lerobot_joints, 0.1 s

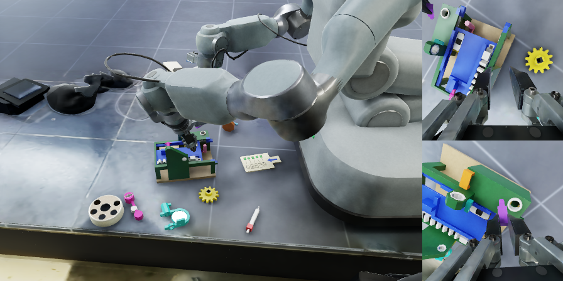R joints -56 69 3 96 118 -10 78, 393 -100 124, 13 23 -96, -78 -58 -24, 11. L joints 5 -52 55 -79 10 -23 64, 414 84 174, -20 -35 -92, -51 83 -21, 22. Camera 368 863 873, -1 -76 -65, -100 2 0
{"right_j1.pos": -56.0, "right_j2.pos": 69.4, "right_j3.pos": 2.6, "right_j4.pos": 95.8, "right_j5.pos": 117.5, "right_j6.pos": -9.9, "right_j7.pos": 77.7, "right_grip.pos": 11, "left_j1.pos": 4.9, "left_j2.pos": -52.3, "left_j3.pos": 55.4, "left_j4.pos": -78.9, "left_j5.pos": 10.5, "left_j6.pos": -23.1, "left_j7.pos": 63.7, "left_grip.pos": 22}

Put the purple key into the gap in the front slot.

{"right_j1.pos": -53.4, "right_j2.pos": 70.7, "right_j3.pos": 2.3, "right_j4.pos": 94.0, "right_j5.pos": 121.7, "right_j6.pos": -6.7, "right_j7.pos": 79.0, "right_grip.pos": 0, "left_j1.pos": 4.9, "left_j2.pos": -52.3, "left_j3.pos": 55.4, "left_j4.pos": -78.9, "left_j5.pos": 10.5, "left_j6.pos": -23.1, "left_j7.pos": 63.7, "left_grip.pos": 23}
